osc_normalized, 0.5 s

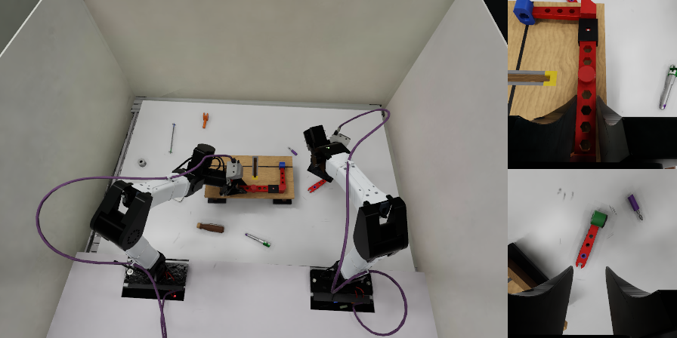R 351 -249 112, 41 -35 -84, -55 -83 8, 40. L 287 28 96, 3 -93 -37, -100 -4 2, 22. Camera -108 -23 984, 47 2 -88, 5 -100 0

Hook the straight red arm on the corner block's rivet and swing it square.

[0.069, -0.118, -0.334, -0.136, -0.296, -0.351, 0.04, 0.000, 0.000, 0.000, 0.000, 0.000, 0.000, 0.59]
